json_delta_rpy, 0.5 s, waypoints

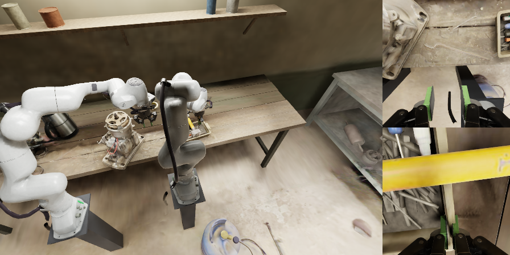R 456 -592 39, 3 1 -100, 100 4 3, 9. L 296 -194 300, 10 -1 -99, -1 -100 1, 40. Camera -520 -261 1154, 63 -17 -76, -26 -97 0

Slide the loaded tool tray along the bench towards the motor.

{"right": {"position": {"x": -33.0, "y": 49.9, "z": -0.7}, "rotation": {"roll": 2.7, "pitch": 1.8, "yaw": -2.1}, "grip": 0.00}, "left": {"position": {"x": 1.0, "y": -44.2, "z": -56.1}, "rotation": {"roll": 0.5, "pitch": 0.7, "yaw": 0.7}, "grip": 0.41}}
